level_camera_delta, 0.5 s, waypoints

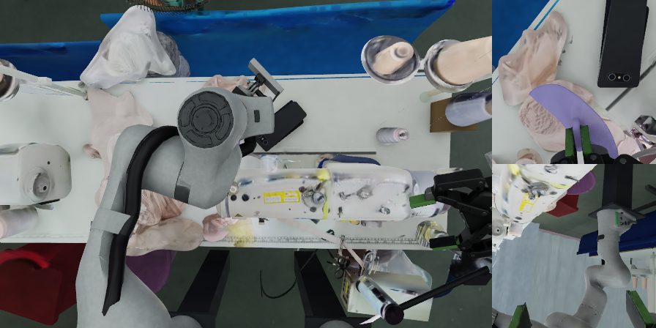R 262 493 -129, -77 52 -35, 52 22 -82, 88. L -70 689 72, 0 99 11, 76 7 -64, 8. Camera 909, -6 100 -6, 100 6 0

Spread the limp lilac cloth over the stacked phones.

R500500500500500500500 L535543502499499500492
